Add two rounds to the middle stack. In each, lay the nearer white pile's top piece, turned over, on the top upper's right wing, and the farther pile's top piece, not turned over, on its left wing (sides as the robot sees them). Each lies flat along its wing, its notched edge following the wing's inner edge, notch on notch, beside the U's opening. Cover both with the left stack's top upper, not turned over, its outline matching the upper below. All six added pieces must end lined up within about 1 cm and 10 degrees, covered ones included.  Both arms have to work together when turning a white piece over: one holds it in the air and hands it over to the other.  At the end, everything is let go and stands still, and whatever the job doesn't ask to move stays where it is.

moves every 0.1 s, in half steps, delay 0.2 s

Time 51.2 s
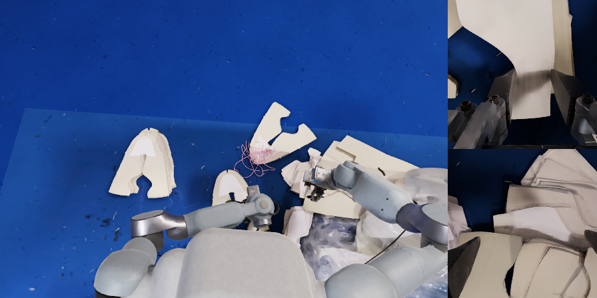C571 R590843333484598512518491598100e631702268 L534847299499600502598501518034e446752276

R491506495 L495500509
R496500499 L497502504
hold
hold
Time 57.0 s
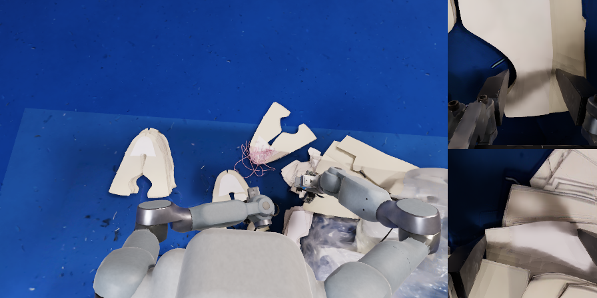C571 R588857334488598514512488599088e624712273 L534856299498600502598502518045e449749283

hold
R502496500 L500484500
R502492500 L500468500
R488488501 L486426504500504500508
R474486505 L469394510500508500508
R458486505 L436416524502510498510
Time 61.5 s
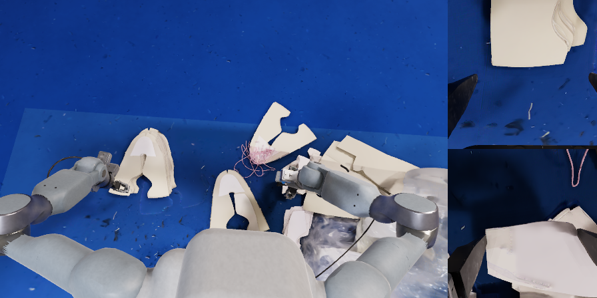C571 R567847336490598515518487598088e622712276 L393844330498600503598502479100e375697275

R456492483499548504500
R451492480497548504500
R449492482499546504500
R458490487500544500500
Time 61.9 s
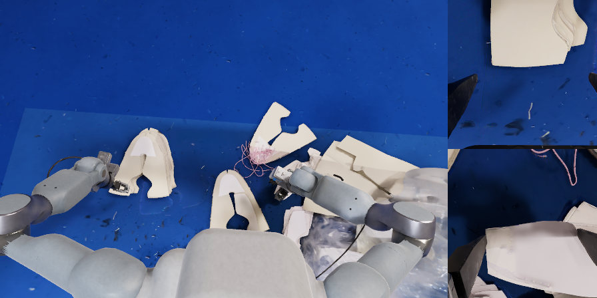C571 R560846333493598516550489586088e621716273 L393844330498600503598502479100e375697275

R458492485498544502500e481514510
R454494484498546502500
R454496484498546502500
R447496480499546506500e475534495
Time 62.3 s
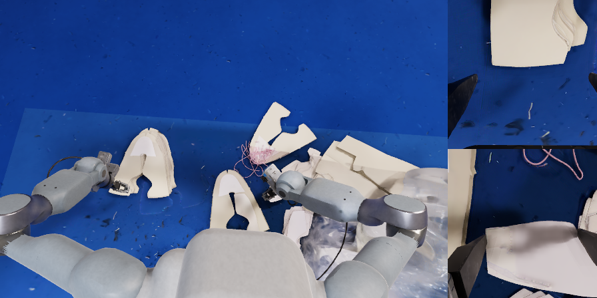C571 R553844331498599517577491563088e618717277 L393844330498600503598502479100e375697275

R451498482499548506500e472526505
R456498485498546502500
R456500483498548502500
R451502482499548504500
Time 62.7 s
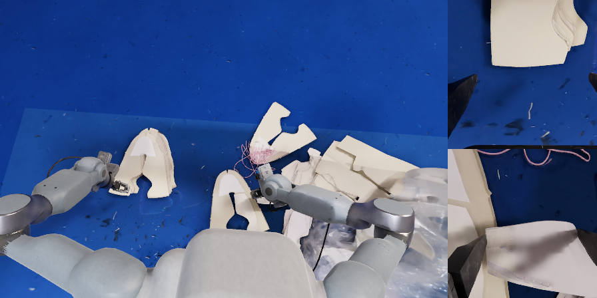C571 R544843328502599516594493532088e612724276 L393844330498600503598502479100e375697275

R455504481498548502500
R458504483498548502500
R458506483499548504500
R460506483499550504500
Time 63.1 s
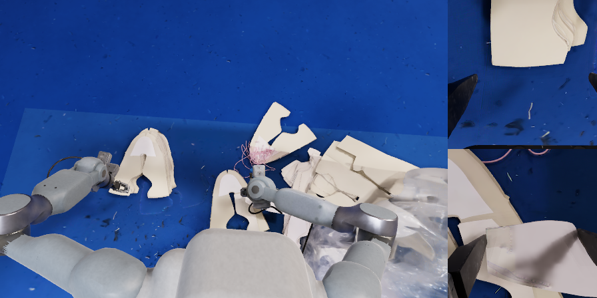C571 R535843325506599514600495497088e605732274 L393844330498600503598502479100e375697275

R460508483496550502500
R458508483496548502500
R460510483498548502500
R461512481496550502500
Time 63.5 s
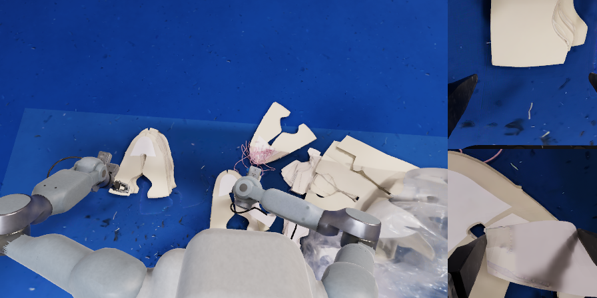C571 R527843323508599511592497462088e595740272 L393844330498600503598502479100e375697275

R459514481496550502500
R460512483498550502500
R461514481498550502500e457516497
R462516483496548502500e458514499
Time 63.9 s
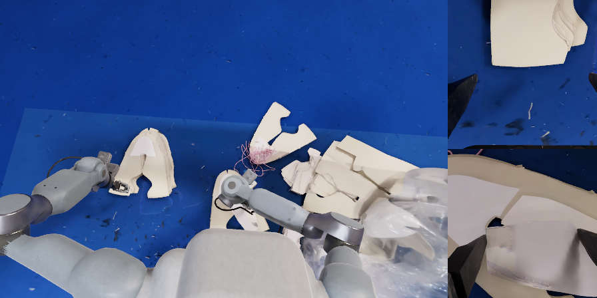C571 R519845320509599507572498431088e585746270 L393844330498600503598502479100e375697275

R468514486498542502500
R468512486498542502500
R478512485496532500500
R483510490498522500500
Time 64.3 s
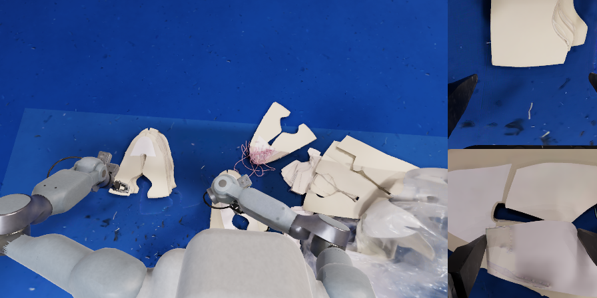C571 R511847318509600503545499411088e577749269 L393844330498600503598502479100e375697275

R493506495498512500500
R497504494
hold
R500502496
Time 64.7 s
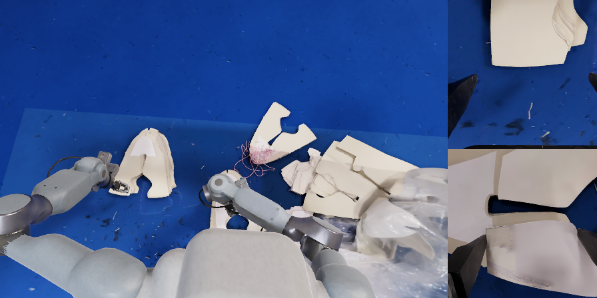C571 R508848316508600500533498406088e572751267 L393844330498600503598502479100e375697275

R498502496
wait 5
R504516498 L500520500
R506528497500498500500 L500536500500502500500
R507530495 L501540496
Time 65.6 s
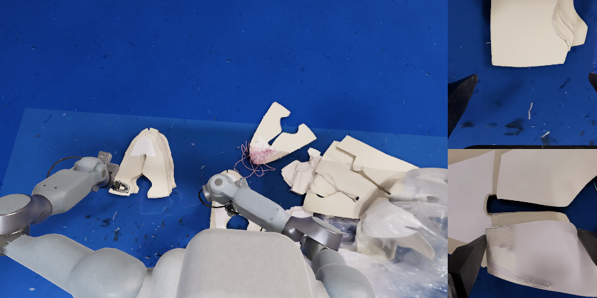C571 R508849316508600500533497406088e572751267 L393844330498600503598502479100e376698276

R506522497498498500500 L500532496
R504516500 L496524499e513506523
R504512501 L498520498e513502525
R500510500 L498516502
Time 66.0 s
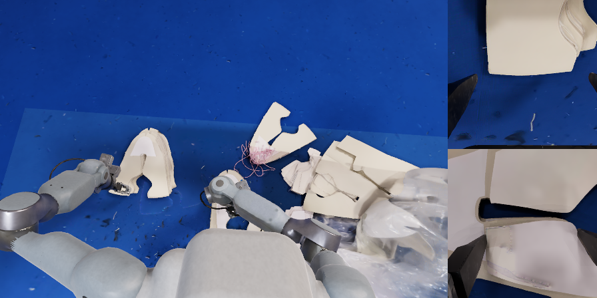C571 R509854315508600499534496406088e571751266 L393851330498600503598502478100e378701278

R500508500 L500514504
R500508500 L504514501
R500504502 L504516500
L504516498
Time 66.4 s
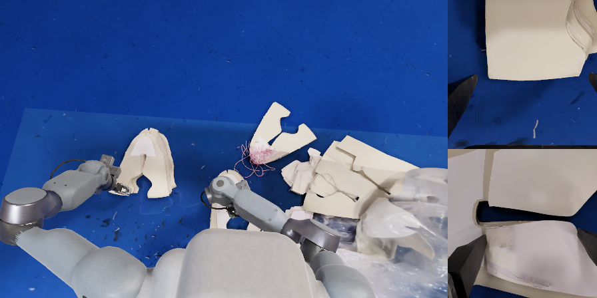C571 R510856315508600499534496406088e571752265 L392854330498600503598503478100e380702281

R498500502502498500514 L502510500500502500495e508500515
R500500502502498500513 L502504498500502500495e506494513
R500500502500500500510 L502500502500500500493
L504498503500500500493
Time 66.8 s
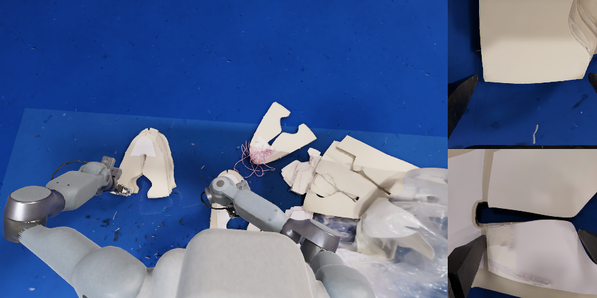C571 R510856315508600499534496406094e570752265 L392856329498600503597503478098e381703283

L504500503500500500493
L504500503500500500493
L504500501500500500493
L502500502500500500493
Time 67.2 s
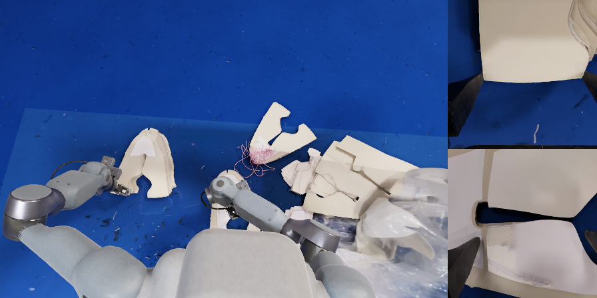C571 R510856315508600499534496406100e570752265 L392856329498600503597503478090e382703283

L502500502500500500495
L502500502500500500495
L502500500500500498506
hold
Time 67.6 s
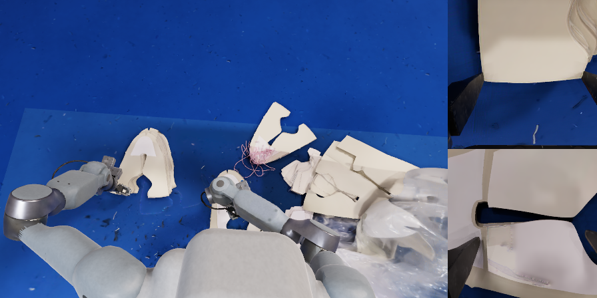C571 R510856315508600499534496406100e570752265 L393856330498600503597503478089e382703283

hold
hold
hold
R500484500 L500492500500500500490
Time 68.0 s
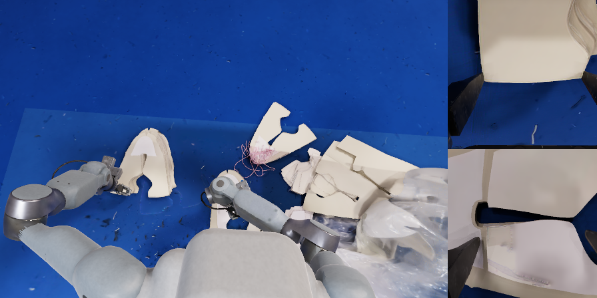C571 R510856315508600499534496406100e571752266 L393856330498600502597502478089e382703283

R500470500 L500482500
R502430504504488498500 L523454489500498500490
R508400503507478495500 L546430480500494500490
R527392503510474497500 L593450466500494496490
R548400496508474499500 L620482457501496496490
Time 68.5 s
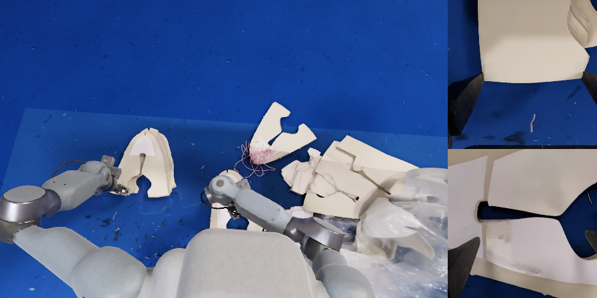C571 R511847314511599499538495408100e575750267 L394850328497600502598504479089e379700281

R579428490508474497500e601458505 L630500445500496496490
R593448486508474497500 L624502440e509514511
R604462479505474495500 L622500444500496496490e514518514
R604466479505474495500 L618498443498496498490
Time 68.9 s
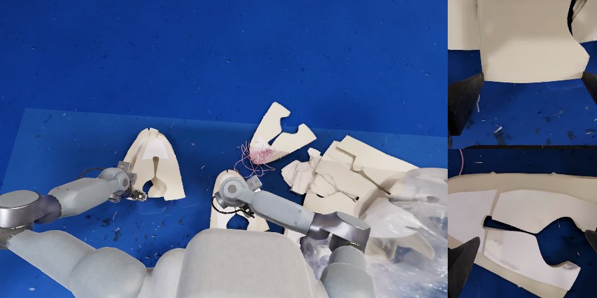C571 R524830314513599507554499416100e593742269 L414846320497600503599504484089e377698279

R602466479505474495500 L618498441498496498490
R604468479506476497500 L622500442500496496490
R596470480506478497500 L620500443500496496490
R590474479503480496500 L616498441498496498490
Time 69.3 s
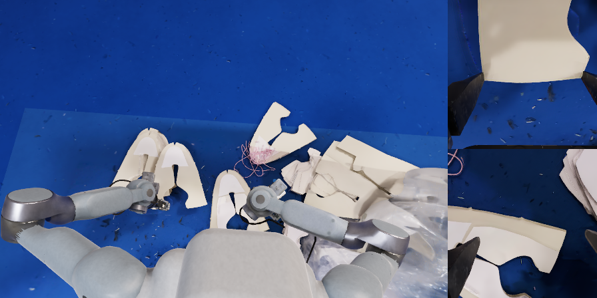C571 R546824310515598513569499427100e613732262 L437846310497600503599504489089e382704282

R564480480502484498500 L618498441498494498490e538564499
R548486484502488498500 L618498443498494498490e544570495
R521494487502494500500 L618500441498494496490
R505498491e509482507 L616500445500494496490
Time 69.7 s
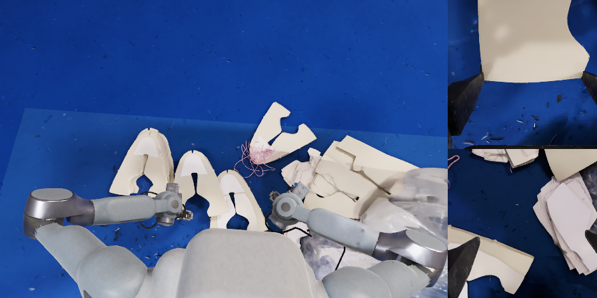C571 R563819308515597518577500436100e627720255 L459846300496600503600504493089e389714285

R497500494e504486516 L612500444500494498490
L614500441498496500490
L604498447498496498490e569568485
L593500456498494498490e562560478
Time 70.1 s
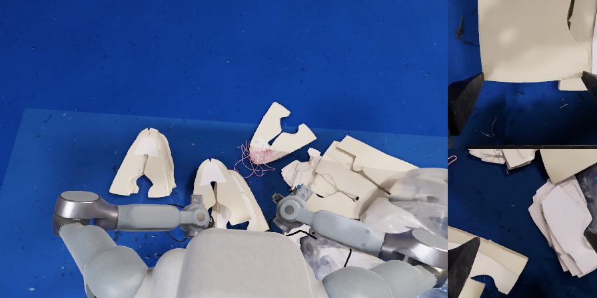C571 R564818307515597519578500438100e629717255 L482846290497600503600503497089e401727286

L560516466498494500490
L542526479
Re501490512 L511520493
Re501492512 L500508496
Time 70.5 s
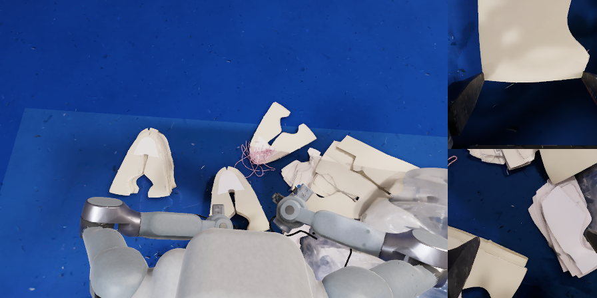C571 R564818307515597519578500438100e629716255 L499847282498600502600502500089e413738284

hold
hold
hold
hold
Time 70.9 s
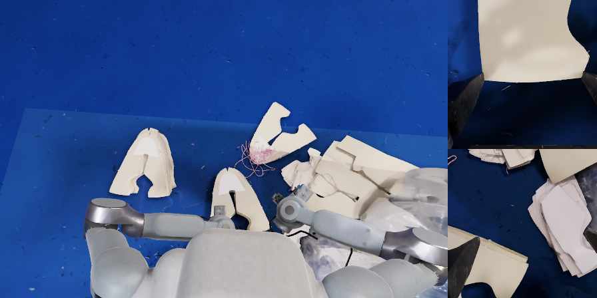C571 R564818306515597519578500438100e629716256 L500849282497600502600503500089e415739283

L500526498
L500548498
L494544497
L494526497
L500512498
L502506498
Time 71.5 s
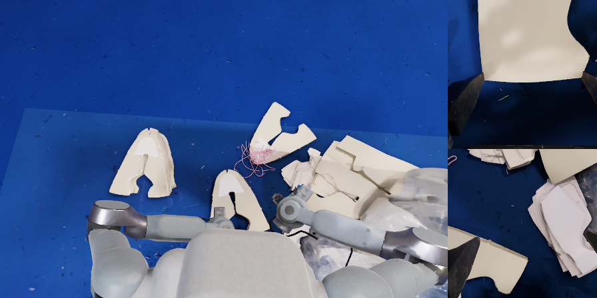C571 R564818307515597519578500438100e629715256 L500856281497600502600503501089e417741282

hold
hold
L500502498500500500514
L500502498500500500513
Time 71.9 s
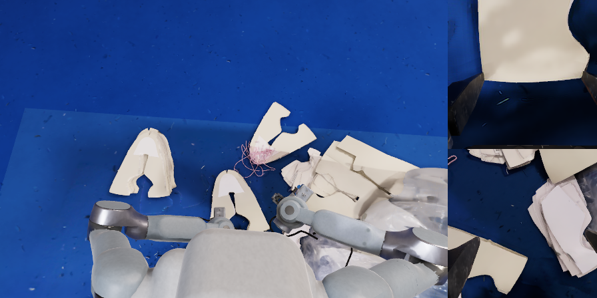C571 R564818306515597519578500438100e629715256 L500857281497600502600503501089e417741282

L500500498500500500510
hold
hold
hold
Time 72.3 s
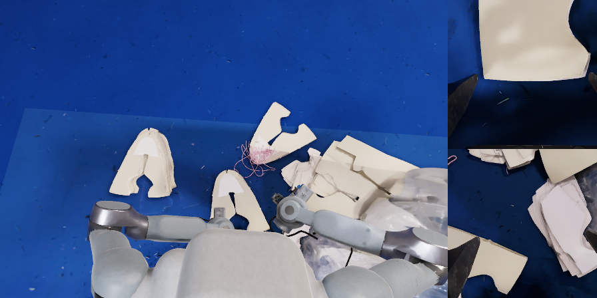C571 R564818306515597519578500438100e629715256 L500857281497600502600503501100e417741282

hold
L500494500
L500486500
L498458502
L497436506
L482420520e456474503
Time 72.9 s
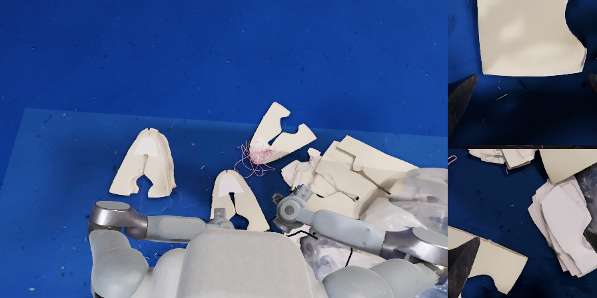C571 R564818306515597519578500438100e629715256 L500855280497600502600503500100e416740282

L465416529e442462501
L448436535
L448456535
L450468532
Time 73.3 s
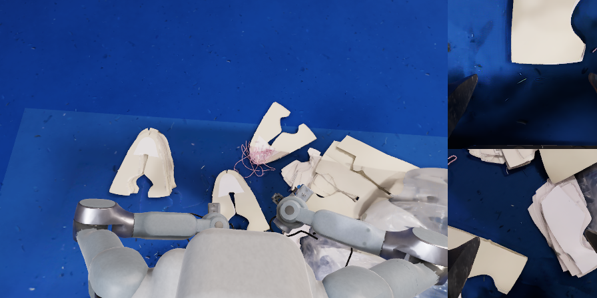C571 R564818306515597519578500438100e629715256 L494841283497600502600503501100e408735283

L457474530
L467478526
L472482520
L478484517
